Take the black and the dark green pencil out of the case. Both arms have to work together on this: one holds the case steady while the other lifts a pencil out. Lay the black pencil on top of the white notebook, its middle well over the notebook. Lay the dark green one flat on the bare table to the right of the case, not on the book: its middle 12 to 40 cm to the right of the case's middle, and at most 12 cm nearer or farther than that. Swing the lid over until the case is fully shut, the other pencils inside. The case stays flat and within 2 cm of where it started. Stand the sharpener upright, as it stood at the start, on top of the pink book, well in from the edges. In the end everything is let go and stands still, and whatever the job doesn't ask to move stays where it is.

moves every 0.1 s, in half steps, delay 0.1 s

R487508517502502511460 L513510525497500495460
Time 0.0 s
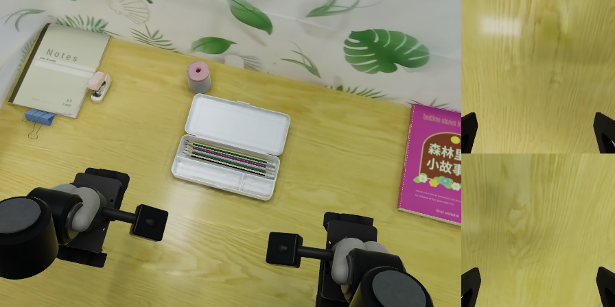C569 R540667264501600500517500599089e584580202 L451667281500600500480500402089e387580240

R471516536505502523460 L527520544493502488460
R472520538507502524460 L532524546493502488460
R470526532506502525462 L534530533488502488460
R464524538505502527478e497518518 L538530540489502486476e523530535
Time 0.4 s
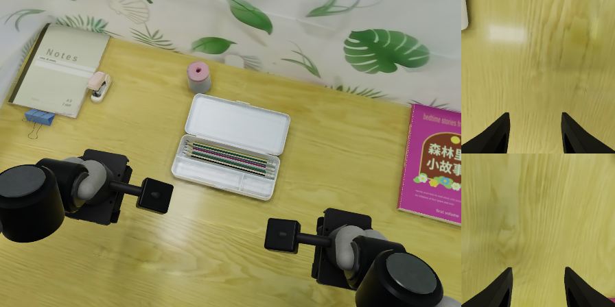C569 R535669270488599503518499598033e585583204 L455670291506600499480500402032e389584244

R473520540505504523492e496514521 L535524542492502486491e523526530
R471516541506502522500 L536520544492502486500
R465514550509502527500 L543522551491504485500
R468520540506502525500 L535526539490502487500
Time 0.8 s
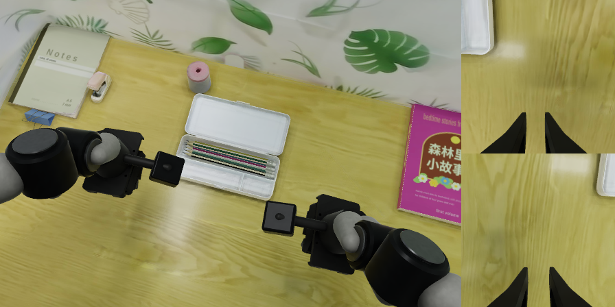C569 R530673277471595506519499598016e585587206 L460673303515599495478498402014e393590250

R471524534505504523500 L537530534490502487500
R465520542507504526500 L539530542489504486500
R467518539506504525500 L535524542492502486500
R468520536506502525500 L536526537491502489500
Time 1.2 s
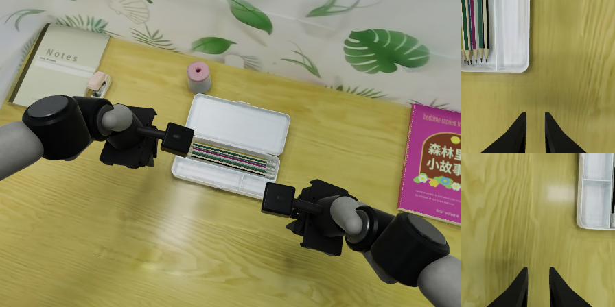C569 R525677285456589510521500598016e584594209 L466677313523597490477495403014e399597255

R468518536506502525500 L537526534491504489500
R473516533505504520500 L534522533493502488500
R477512523503504517500 L529518520494502490500
R478508525505502516500 L519514505495502496500
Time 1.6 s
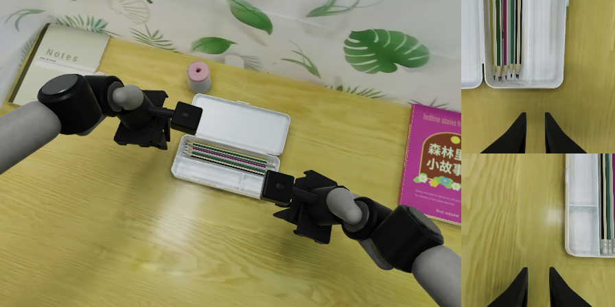C569 R520680290443581513522500597016e583602211 L471681322530594486476494403014e405603259

R482510525504502514500 L510510494
R482510520503502512500 L508506490
R483506515502502511500 L504506491
R485504514501502509500 L504506491
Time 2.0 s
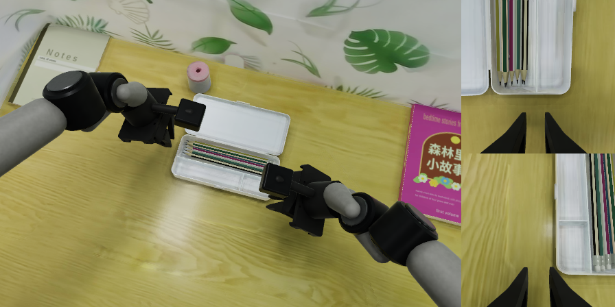C569 R517682294437576515523500597016e582606213 L472681323531594486475493403014e406605260

R488504512502500508500 L504506491
R488504512502500508500 L503504493
R490504511501502506500 L504502495
R490504511500502507500 L503502498
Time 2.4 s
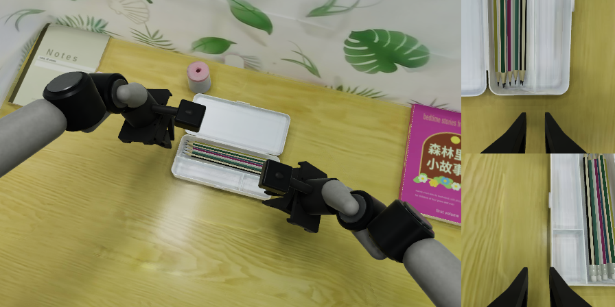C569 R516683296434573516524500597016e581609213 L472682322531594485475493403014e406605260

R489500509501500506500
R491500505
R494500501
R497500502
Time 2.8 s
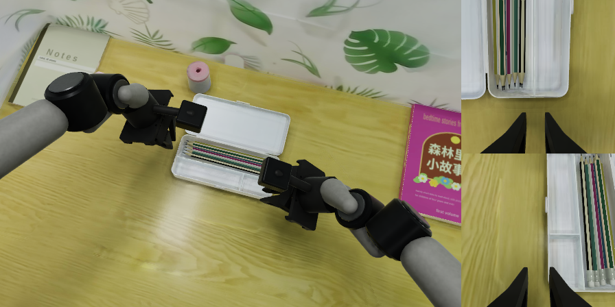C569 R515683297433572517524500597016e581610214 L473682322531594485475493404014e407605260

hold
hold
hold
hold
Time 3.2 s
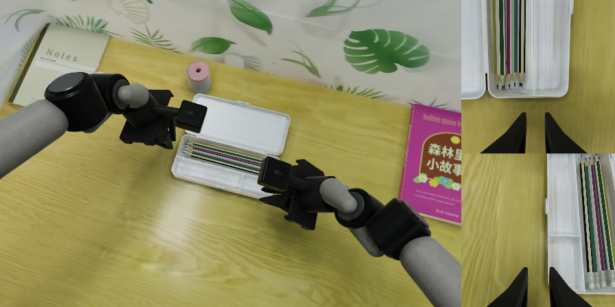C569 R514683298432571517524500597016e580611214 L473682322531594485475493404014e407605260

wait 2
R488520507 L515516498
R477540516500502500500 L531532497501502502500
R478534511 L528526497
R478528511 L526524496501502502500
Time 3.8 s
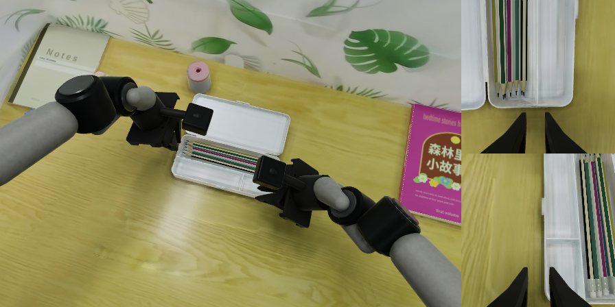C569 R512688299432571517524501597016e578614216 L476685321530594484474492404014e409607261

R483530515 L521524504
R485534514 L523524503502500503500
R484518508501502502500 L520518498
R492506507 L516516500
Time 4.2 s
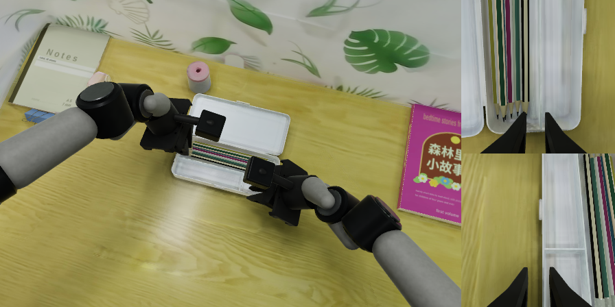C569 R509693301432571516525501597016e575619218 L480689321529594484473492404014e413610262

R501500506 L511516503
R503500505 L513514502
R502500503 L510512501503502501500
R502500503 L507510503
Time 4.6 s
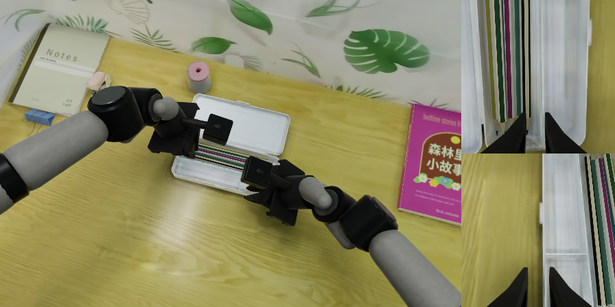C569 R508694301431571517525501597016e575620218 L482692321528594483472491404014e416612263

L508510502
L510510501
L510510501
L505508501
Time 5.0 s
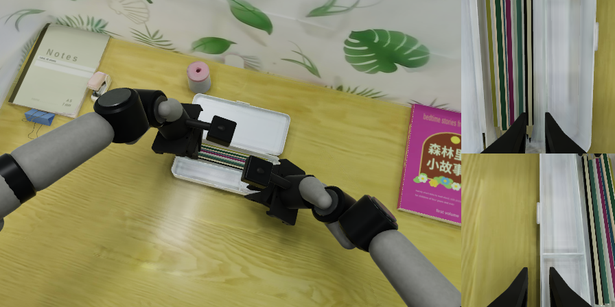C569 R508694302432571517526501597016e575620218 L484694321528595483472491404014e417613263

L504504502
hold
hold
hold
R500504500 L502502503
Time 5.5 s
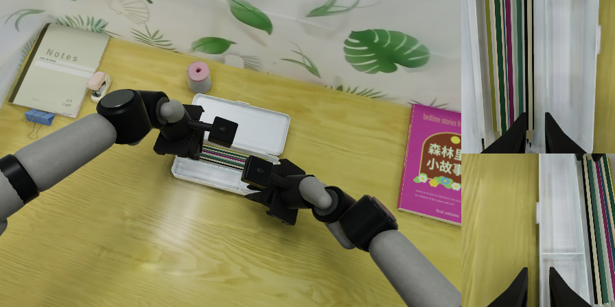C569 R508694302432571518526501597016e575620218 L484694321528595483472491404014e418614263

R501508502 L502504503
R500510500 L504506502
R500508500 L503504501
hold
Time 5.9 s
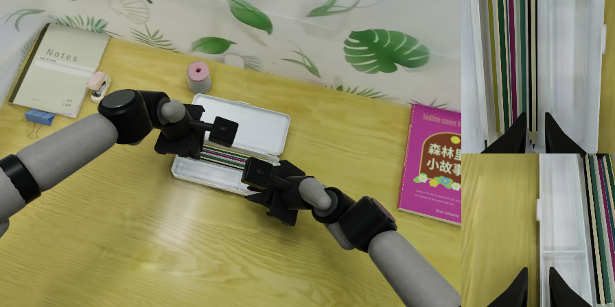C569 R508695302432571518526501597016e575621218 L484695322528595484472492404014e418614263

hold
hold
L501506502
R501502502 L501512502
R501506502 L500512500
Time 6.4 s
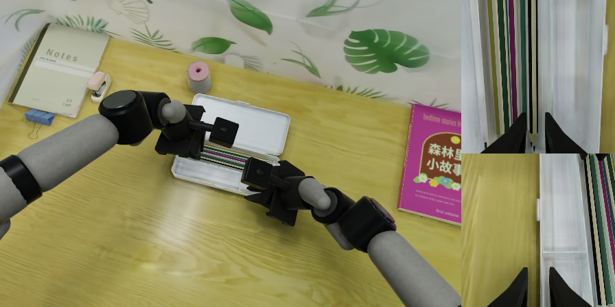C569 R508695302432571518526501597016e574621219 L484696322528595484472492404014e419614263

R501510502 L500508500
R500512500 L501504502
R499512498 L501506502
R497508499 L501504502
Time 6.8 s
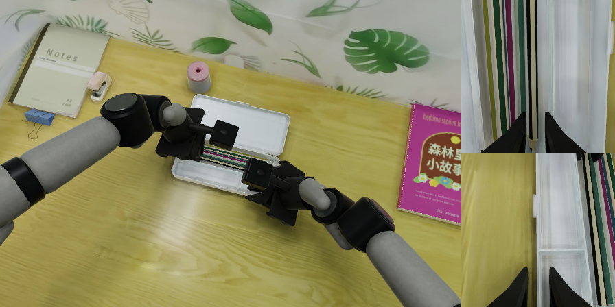C569 R509697302432571518526500597016e574622219 L484698321527595484472492404014e419615263

R497504499 L500506500
L498508501
L501506502
L498504501
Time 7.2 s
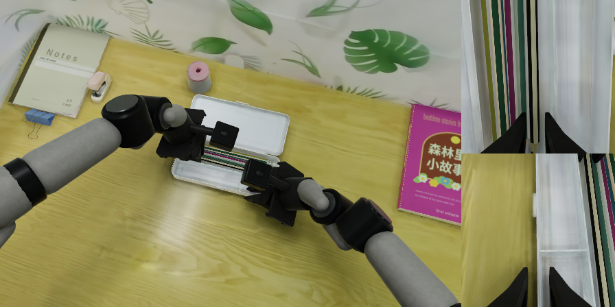C569 R508698302432571518526500597016e573622219 L485699321527595484472492404014e420616263

L497504499
L497504499
L497504499
L497504499
L497504499
L497504499
L497504499
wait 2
R500500500500500500495 L498502501501500502495
R502500499500500500495 L498502501499500503495
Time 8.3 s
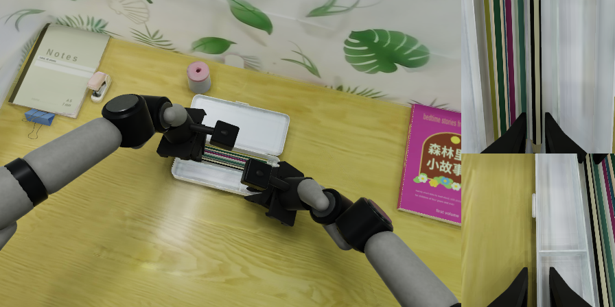C569 R508698302432571518526500597016e573622219 L485699322528595484472492404013e420616263

R502500499500500500495 L497500499498500501495
R502500499500500500495 L499500498498500501495
R500500500500500500495 L499500498500500500495
R500500500500500500495 L501500497500500500495
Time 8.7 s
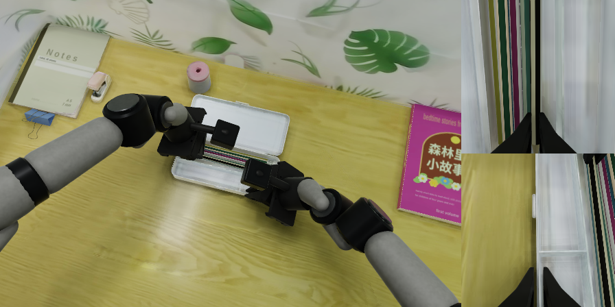C569 R508698302432571518526500597005e573622219 L485699322528595485472493404006e420616263

L501500497500500500495
L501500497498500501495
L500500496498500501507
R500500500500500500507 L501470497
L501442497
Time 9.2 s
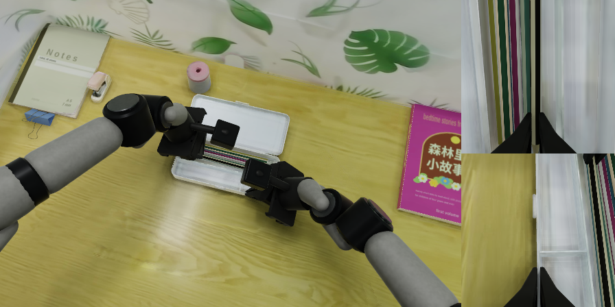C569 R508698302432571518526500597002e573622219 L485699322527595485472492404006e420615263

L489430509502498499500
L478428522503494498500
L452454529507480500500
L434472538510468501500
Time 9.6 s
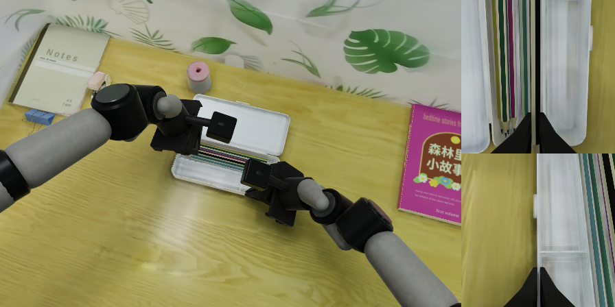C569 R508698302432571518526500597002e573622219 L482689322528595485475492404006e415610263

L450486530507476500500
L454486528506478499500
L450482530508474498500
L448482534509476499500
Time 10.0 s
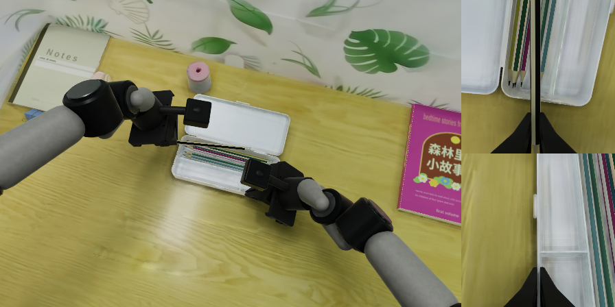C569 R508698302432571518526500597002e573622219 L472687326529595493492495400006e409608261

L439484535508474502500
L441482533509470499500
L450482530509476499500
L442484535507474500500
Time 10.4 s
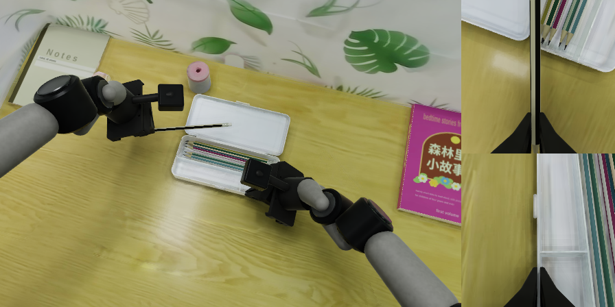C569 R508698302432571518526500597002e573622219 L460685331529596503510500401006e404607258

L442484535509470499500
L453486531509476499500
L448488529508474502500
L445488533510468501500
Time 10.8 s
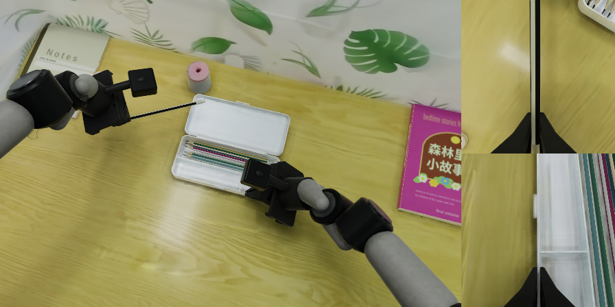C569 R508698302432571518526500597002e573622219 L450684336527596512528504404006e401607256

L461488528510478501500
L457490526510478505500
L453492531514472508500
L446492538515466510500
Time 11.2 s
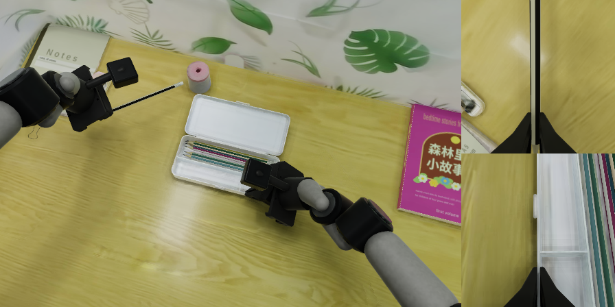C569 R508698302432571518526500597002e573622219 L440684341521595522545510411006e399609255

L446494538515466510500
L450496537517464509500
L451500534514464508500
L451504532512466509500
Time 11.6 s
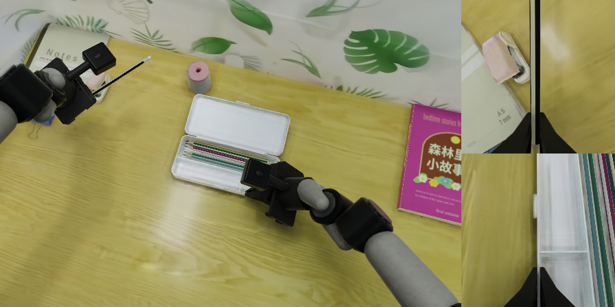C569 R508698302432571518526500597002e573622219 L428684347507593535564523426006e400613254

L452502533514466508500
L459500532514468508500
L466500525511472507500
L474500523510478505500
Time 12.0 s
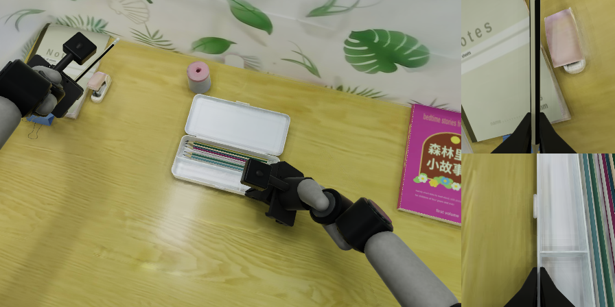C569 R508698302432571518526500597002e573622219 L418685352492590543576533445006e403618255

L487496517508488502500
L485494514505490501500
L483492515507488503500
L480490517507488503500
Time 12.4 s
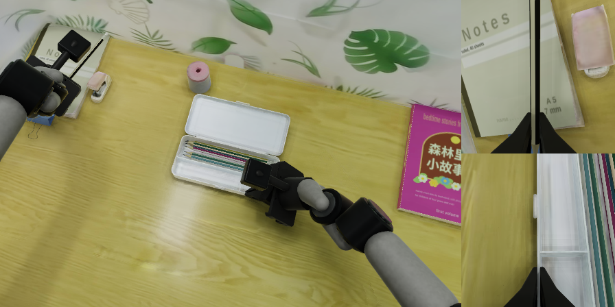C569 R508698302432571518526500597002e573622219 L414686354486588545580537453006e406621256

L488494514505490501500
L489494513505492501500
L489492513505492501500
L489492513504492502500
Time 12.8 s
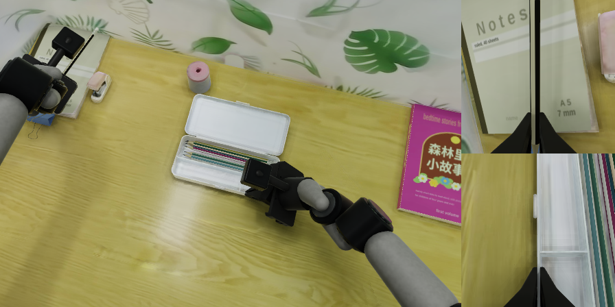C569 R508698302432571518526500597002e573622219 L411687356482587546583539459006e408623256

L489492513505492504500
L493490511505494501500
L496486512504496500500
L496486509
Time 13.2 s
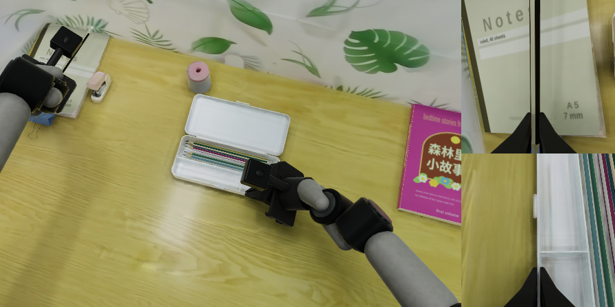C569 R508698302432571518526500597002e573622219 L410687356479586546583540462006e410624257

L498490508
L500490507
L500490507
L500490507
L500492507
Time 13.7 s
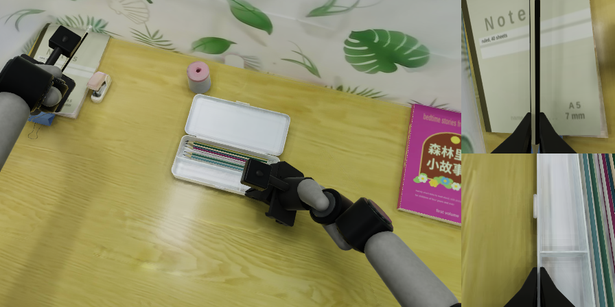C569 R508698302432571518526500597002e573622219 L410687356479586546584540463006e410624257

L499494503
L498498501
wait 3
L498518504
L494532506500498500500
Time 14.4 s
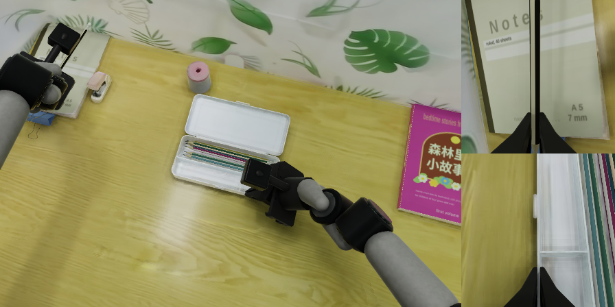C569 R508698302432571518526500597002e573622219 L409686357478586547584541464006e410623257

L496532505
L503526505
L504522507
L501520506
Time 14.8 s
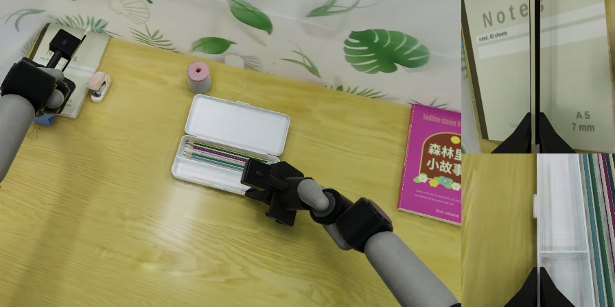C569 R508698302432571518526500597002e573622219 L407692358477586546584542465006e413624258

L504514507
L505510504
L507510503
L505512504
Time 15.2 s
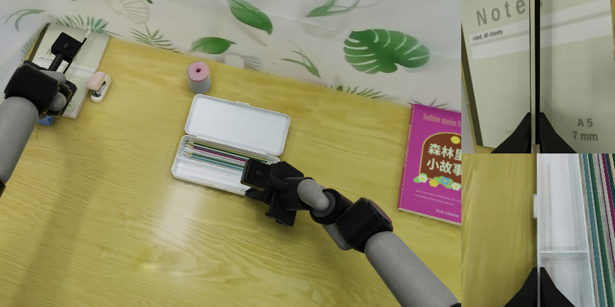C569 R508698302432571518526500597002e573622219 L407695358477586546584542465006e415625259

L505516501
L505512501
L507506503
L504504502
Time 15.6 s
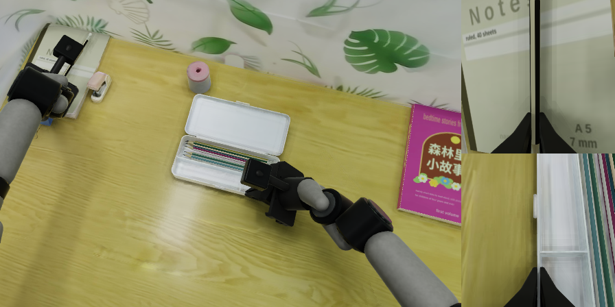C569 R508698302432571518526500597002e573622219 L407697358477586546584542465006e416625259

L504502502
L505500501
L505500501
L504500502
L504500502
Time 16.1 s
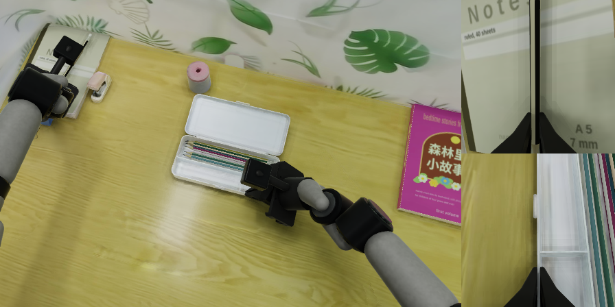C569 R508698302432571518526500597002e573622219 L407697358477586546584542465006e416625260

hold
hold
hold
R500500500500500500514 L500500500500498500514
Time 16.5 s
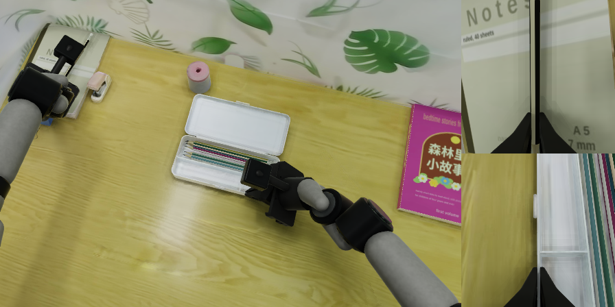C569 R508698302432571518526500597002e573622219 L407697359477586546584541465006e416625260

R500500500500500500514 L500500500500498500512
R500500500500500500510 L499500498501498502507
hold
hold
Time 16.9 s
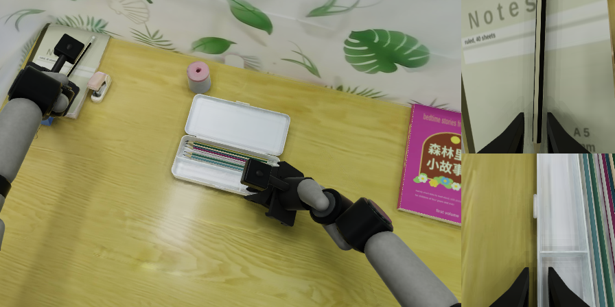C569 R508698302432571518526500597014e573622219 L407697359477586546584541465017e416625260

hold
hold
R499474503 L514462485
R500450504 L527424467
